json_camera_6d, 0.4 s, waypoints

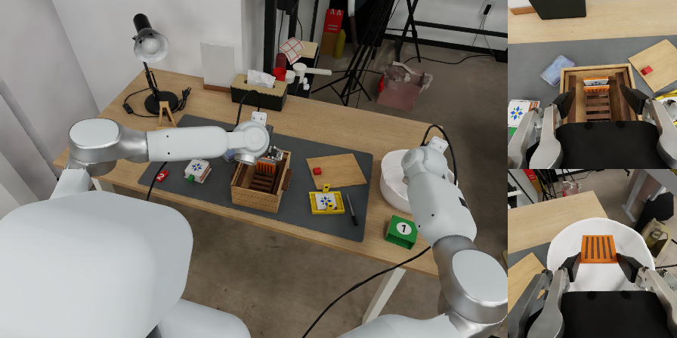R 535 3 1110, 41 7 91, 80 46 -39, 66. L 37 -45 1155, 15 12 98, 96 20 -17, 78. Camera 968, 0 -66 -75
{"right": {"position": [0.535, 0.003, 1.110], "rotation": [0.443, -0.887, -0.131, 0.798, 0.457, -0.394], "gripper": 0.066}, "left": {"position": [0.037, -0.045, 1.155], "rotation": [0.221, -0.971, 0.087, 0.964, 0.204, -0.171], "gripper": 0.078}}

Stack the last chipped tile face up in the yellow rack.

{"right": {"position": [0.539, 0.012, 1.130], "rotation": [0.444, -0.886, -0.134, 0.798, 0.459, -0.391], "gripper": 0.025}, "left": {"position": [0.039, -0.039, 1.171], "rotation": [0.221, -0.971, 0.088, 0.964, 0.203, -0.173], "gripper": 0.079}}
